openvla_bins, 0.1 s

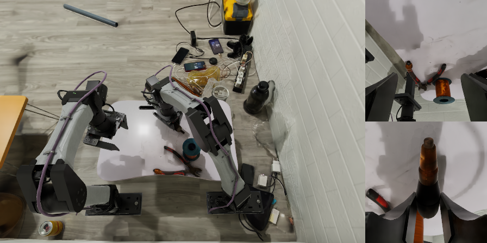R -36 16 919, 1 45 89, 67 -67 32, 31. L -237 62 781, 1 46 89, 25 -86 44, 87. Camera 864, -2 -45 -89

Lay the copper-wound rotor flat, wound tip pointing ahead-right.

126 129 127 128 134 141 0 128 128 128 128 128 128 254
